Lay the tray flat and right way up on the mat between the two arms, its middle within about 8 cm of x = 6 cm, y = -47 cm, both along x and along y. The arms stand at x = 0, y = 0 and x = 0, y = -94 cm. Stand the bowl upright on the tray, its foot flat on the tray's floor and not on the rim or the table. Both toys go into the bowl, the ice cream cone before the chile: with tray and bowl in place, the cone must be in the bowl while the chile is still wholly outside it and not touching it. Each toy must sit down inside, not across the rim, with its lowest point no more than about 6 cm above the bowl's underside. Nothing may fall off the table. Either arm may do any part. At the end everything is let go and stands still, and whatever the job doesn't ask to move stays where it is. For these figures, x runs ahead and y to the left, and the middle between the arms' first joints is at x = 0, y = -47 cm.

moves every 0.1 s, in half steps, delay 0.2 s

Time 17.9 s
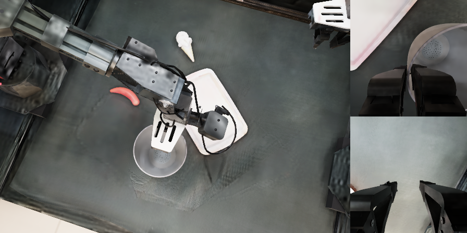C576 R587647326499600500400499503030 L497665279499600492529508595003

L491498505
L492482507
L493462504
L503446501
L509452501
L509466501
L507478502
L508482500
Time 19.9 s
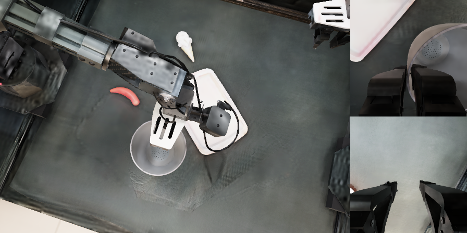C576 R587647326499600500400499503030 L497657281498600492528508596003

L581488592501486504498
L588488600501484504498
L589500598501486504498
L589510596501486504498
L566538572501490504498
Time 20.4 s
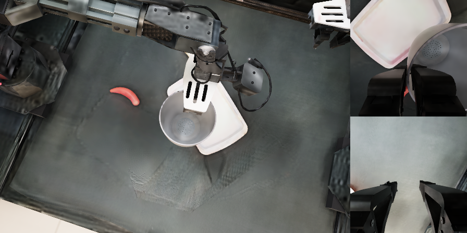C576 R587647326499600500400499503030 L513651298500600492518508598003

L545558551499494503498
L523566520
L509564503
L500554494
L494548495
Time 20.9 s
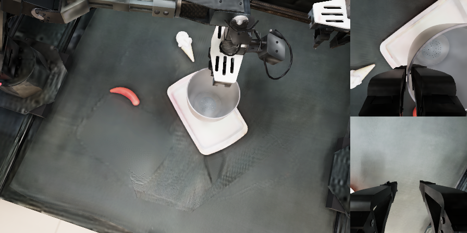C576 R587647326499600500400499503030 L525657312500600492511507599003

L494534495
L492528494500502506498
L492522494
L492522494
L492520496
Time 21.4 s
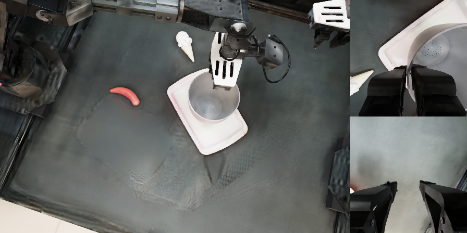C576 R587647326499600500400499503030 L525662312501600492511508599003

L492520496
L494516495
L496508495
L497506497
L499502496
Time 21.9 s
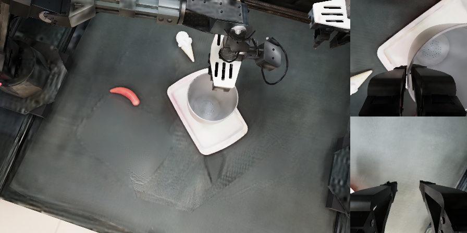C576 R587647326499600500400499503030 L525664312499600492511508599003

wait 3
L499500498500500500526
L499500496500502500526
L499500498500500500518
hold
hold
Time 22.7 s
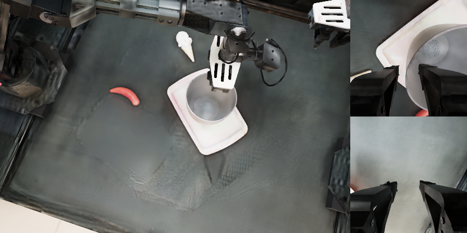C576 R587647326499600500400499503030 L524664311498600492512508599026

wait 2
L501482502
L501464502
L500422508502474499500
L500390515502450499500
L488402542504418499500
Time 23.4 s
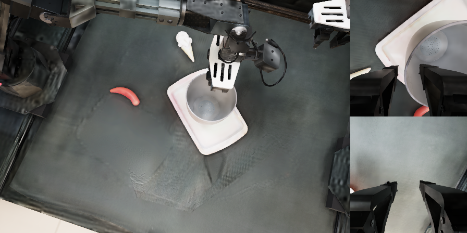C576 R587647326499600500400499503030 L523662311496600492509508599027

L477432566506396498500
L472474586508384500529
L470502587507380502529
L470520578507382502517
L469526570506384500500
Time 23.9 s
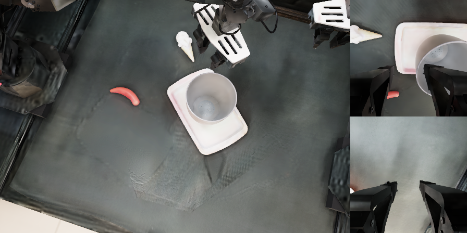C576 R587647326499600500400499503030 L519651320497600494442503581046

L470530572508384500500
L471534574508382498500
L469542575508386498500
L467550577508392498500
L475548556504424499500
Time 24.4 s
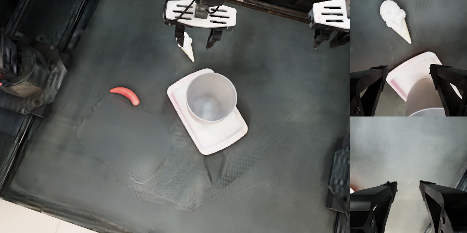C576 R587647326499600500400499503030 L512660334498600497400498501056

L484540536504454499500
L494520521503480497500
L498510513502490499500
L497502509
L497502511
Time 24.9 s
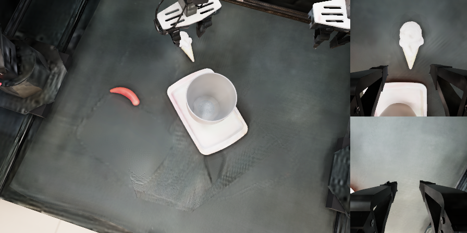C576 R587647326499600500400499503030 L508669342500600499409499458056

L497502511
L497502509
L497500509
L498500507
hold
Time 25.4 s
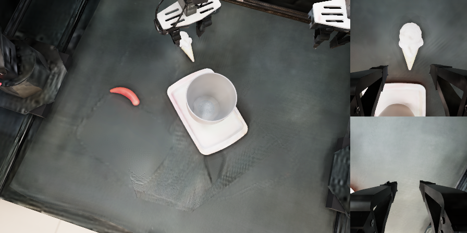C576 R587647326499600500400499503030 L508669342500600499410500456056

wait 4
L500512500
L501526497
L501552496
L499568498
L498568494
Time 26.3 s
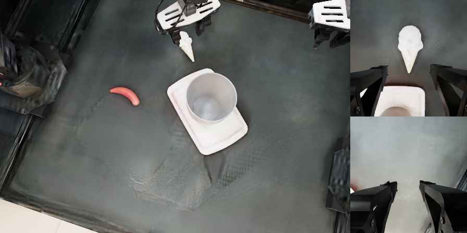C576 R587647326499600500400499503030 L508672343500600500410500456056

L499560496
L499544496
L499534496
L499520496
L498512494
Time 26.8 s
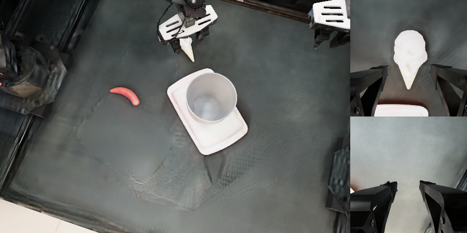C576 R587647326499600500400499503030 L509683343500600500411500455056

L497506497
L497504497
L497506497
L499504496
L499504498500502500460
L499502498500502500460
L499502498500502500460
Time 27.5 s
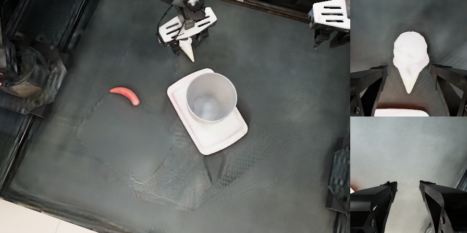C576 R587647326499600500400499503030 L508685343500600500411499455049

L501500497500502500475
L500500500500500500476
L499500498500500500476
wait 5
L499484498
L502468499
L501426497500502500490
L508386500501504496490
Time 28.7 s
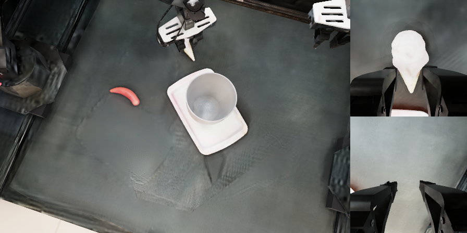C576 R587647326499600500400499503030 L508685343499600499411498455025

L519348480500526494490
L524332457500548494490
L533348410500568494490
L542372378500578494490
L545408350498584494490
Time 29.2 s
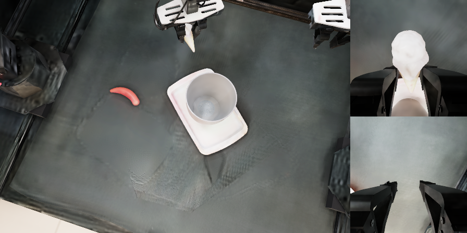C576 R587647326499600500400499503030 L509662339497600499404497473024

L548430336498586494490
L546474343499574496490
L543502355499564498490
L531522404499542498490
L519532448499526498490
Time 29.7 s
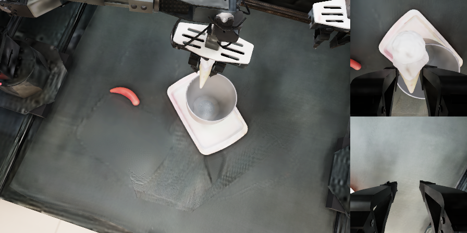C576 R587647326499600500400499503030 L518648307498600500406499535024

L514518485499510496490
L510504499
L504498501
L503498501
L503496503
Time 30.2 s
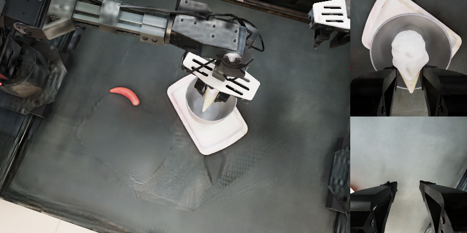C576 R587647326499600500400499503030 L520653297499600500413499549024

L503496501
L503496501
L503496501
L502496499
L503494501
L502496499
hold
L502496499
hold
hold
L501496502
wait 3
L501512502
L500528500
L496562501
L494590502
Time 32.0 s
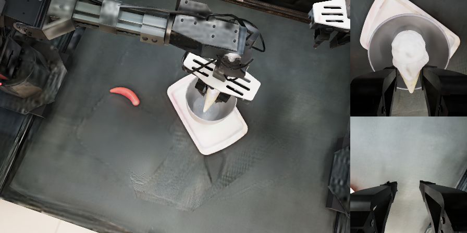C576 R587647326499600500400499503030 L521654297500600499413501549024

L492602502
L490604503502500506490
L492590502502500506490
L490576503502500506490
L490558503
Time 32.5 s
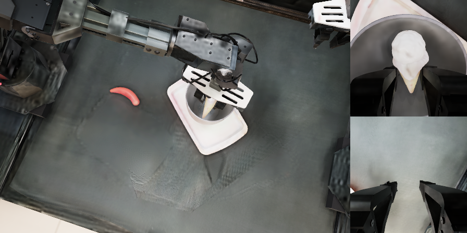C576 R587647326499600500400499503030 L522668296502600499413502549024

L489546504
L489534504
L489526504
L487522506502498506490
L489520504
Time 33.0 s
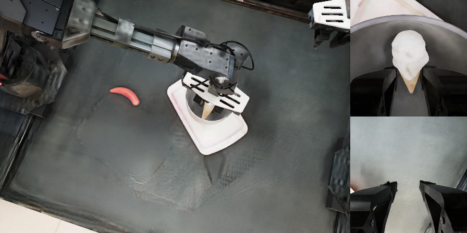C576 R587647326499600500400499503030 L522675296502600499413502549024

L489520504
L489520505
L492514502
L494508502
L496506501
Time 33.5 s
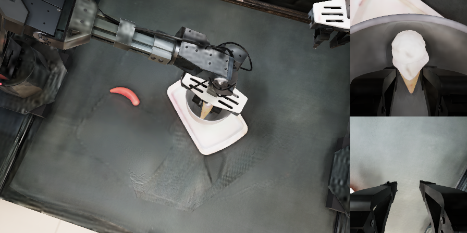C576 R587647326499600500400499503030 L521677297500600500413501549024

hold
hold
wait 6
L501500502500500500514
L501500502500500500514
L501500502500500500512
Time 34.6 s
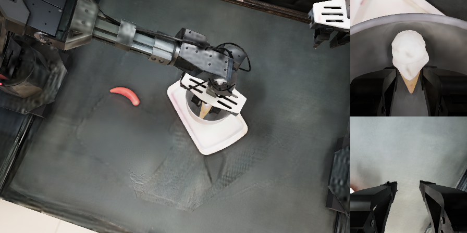C576 R587647326499600500400499503030 L521678297499600500413500549025

hold
hold
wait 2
L501482502
L499464498
L502412499
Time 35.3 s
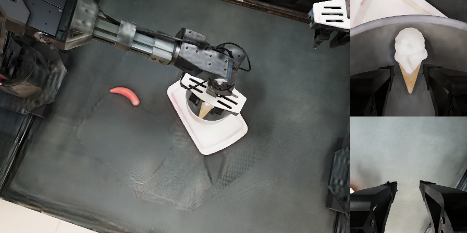C576 R587647326499600500400499503030 L520678297499600500413499549037

L508364498
L499330503498512494500
L484322509498524494500
L436390530498560494500
L396460549498590494500
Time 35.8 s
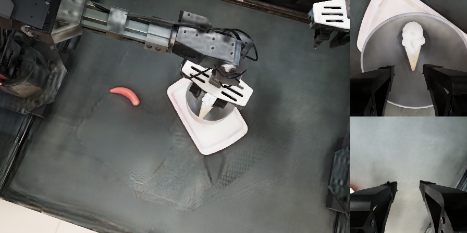C576 R587647326499600500400499503030 L519659298496600500415497552037

L381516556498608494513
L383540555499614496513
L386554552499616496507
L386558550499616498500
L393566548499602498500
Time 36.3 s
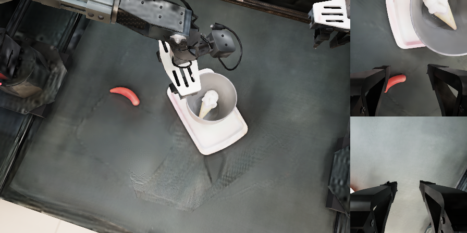C576 R587647326499600500400499503030 L497656308498600500476500597049

L400572544499588496500
L432564530499558498500
L461554516499532498500
L487530506499512498500
L494514502
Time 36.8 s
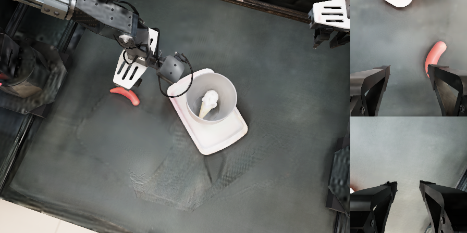C576 R587647326499600500400499503030 L476671317499600500543500590050

L498506501
L497504499
L497504499
L497504499
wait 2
L489510491
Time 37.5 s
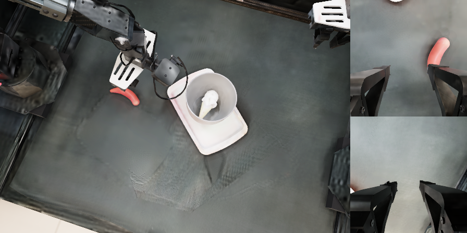C576 R587647326499600500400499503030 L475673317500600500546500589050

L477518480
L461530462
L448538447
L461540456
L477540472
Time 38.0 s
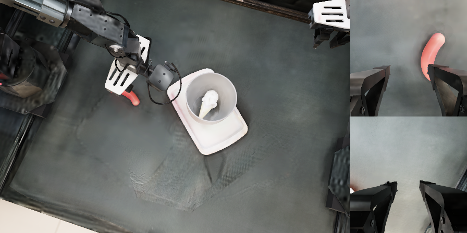C576 R587647326499600500400499503030 L470678314499600500545501589050

L490536487
L494532494
L496520493
L496510495
L498504494
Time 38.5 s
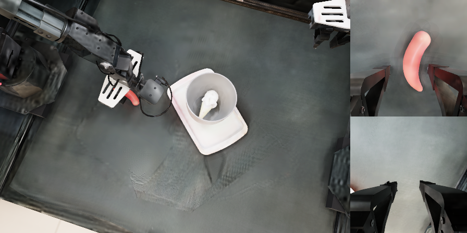C576 R587647326499600500400499503030 L466685310500600500546500589050

L496506495
L496504495
L496506495
L496506495501502502460
L496504495500502500460
L496504493501502502464
L493504492499502503481
